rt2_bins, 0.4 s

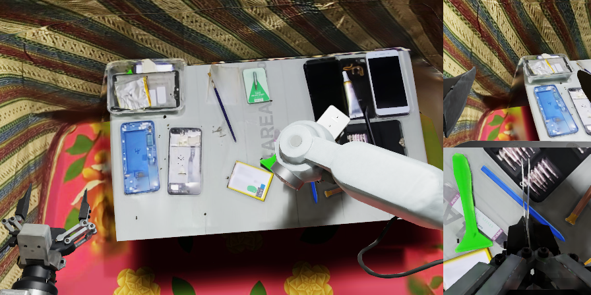R 476 -251 62, 19 -19 -96, -71 -71 0, 4. L 420 218 250, 95 -12 -27, -14 -99 -2, 92. Camera 165 -41 1209, 30 -3 -95, -8 -100 0

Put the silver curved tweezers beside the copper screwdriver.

0 80 60 122 128 128 39 255 128 128 128 128 128 128 0
